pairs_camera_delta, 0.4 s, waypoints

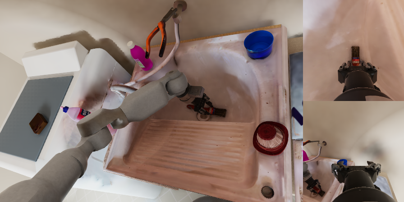R 429 -133 468, 10 -69 72, 90 -24 -36, 102. L 292 47 996, 68 39 62, -33 92 -21, 39. Camera 703, -47 -44 -77

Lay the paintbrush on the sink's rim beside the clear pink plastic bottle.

L: position x=-17 y=-10 z=-23 rotation rx=+0.1 ry=-0.1 rz=+0.1 grip=-39
